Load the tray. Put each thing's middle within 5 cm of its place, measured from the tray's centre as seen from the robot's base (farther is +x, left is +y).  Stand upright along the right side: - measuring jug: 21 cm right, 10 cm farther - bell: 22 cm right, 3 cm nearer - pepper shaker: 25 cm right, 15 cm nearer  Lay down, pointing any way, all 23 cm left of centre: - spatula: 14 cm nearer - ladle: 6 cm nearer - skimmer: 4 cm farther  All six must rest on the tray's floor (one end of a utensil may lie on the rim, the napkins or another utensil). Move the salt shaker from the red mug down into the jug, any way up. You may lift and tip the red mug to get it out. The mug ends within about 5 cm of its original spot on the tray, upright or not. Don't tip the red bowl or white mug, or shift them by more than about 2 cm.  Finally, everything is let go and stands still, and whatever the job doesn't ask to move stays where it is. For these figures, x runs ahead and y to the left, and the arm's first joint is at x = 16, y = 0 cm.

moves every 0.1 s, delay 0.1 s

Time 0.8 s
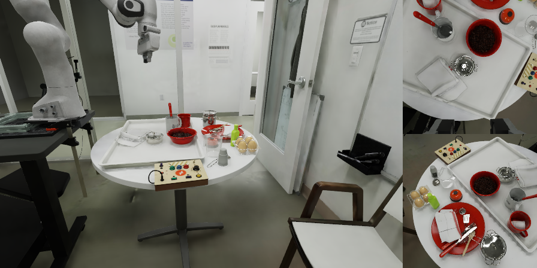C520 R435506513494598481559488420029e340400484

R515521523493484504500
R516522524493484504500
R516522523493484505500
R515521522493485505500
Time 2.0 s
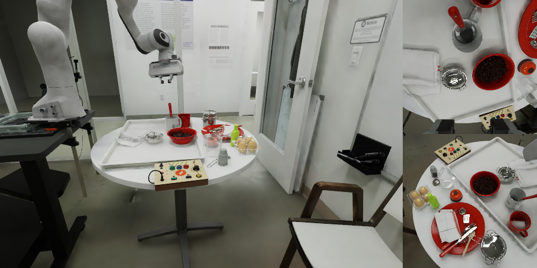C520 R452534542501587450598490486029e383414505

R515521524494484504500
R514521523493484504500
R516521524493484504500
R516522524493485504500
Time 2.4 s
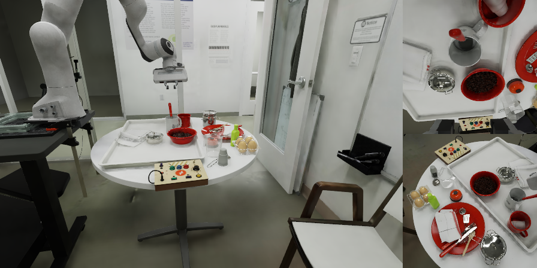C520 R458544552509582443599497511029e392423513

R516522523493485504500
R516522524493484504500
R515521524493484504500
R515521524493484504500
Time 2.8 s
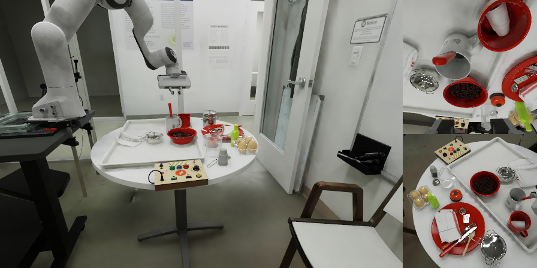C520 R464553562518577439594506535029e398435522

R516521524493484504500
R516522524493485504500
R516522524493485504500
R510512514496491502500
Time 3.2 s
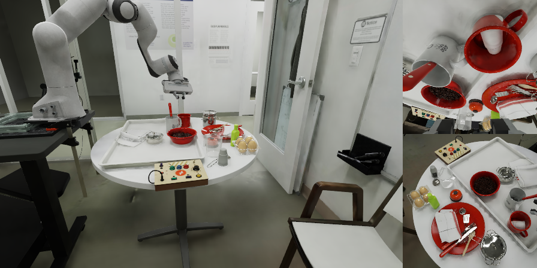C520 R470562572528572437582516555029e401447529

R509511512497492502500
R510510513496490503500
R510515516496491502500
R505510509497495501500
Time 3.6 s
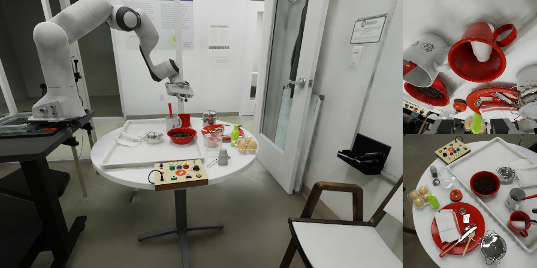C520 R474567578535570437573522565029e402455533

R505505507498496501500
R506504506498495501500
R505508507498495501500
R503508506498496501500
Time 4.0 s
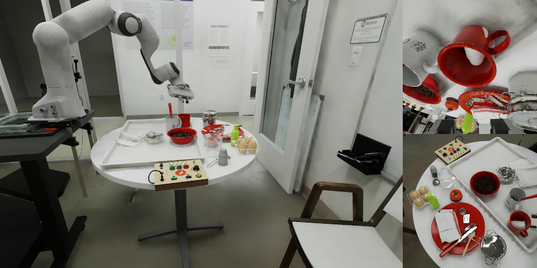C520 R476570581538568438567526569029e402460536

R504505506499496501500
R504505505499496501500
R504506505499497501500
R504506505499497501500
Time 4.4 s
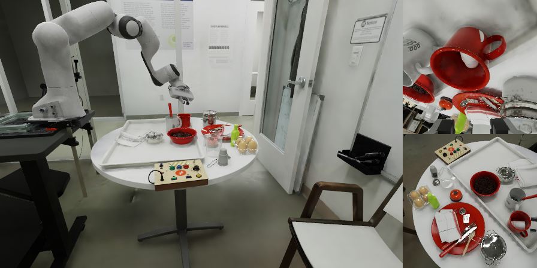C520 R477572583540568439563528572029e402463537

R503503504
R501501502
hold
hold
